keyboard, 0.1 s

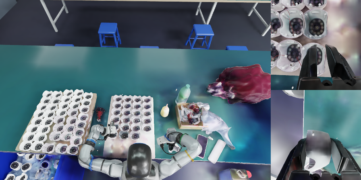R 231 1111 288, 7 96 -28, -9 28 96, 38. L -165 1097 374, 59 80 6, -1 8 -100, 15. Camera 1184, -1 82 57, 100 1 0

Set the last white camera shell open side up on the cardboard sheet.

R> a2 r1 e1 x13 L> d2 r2
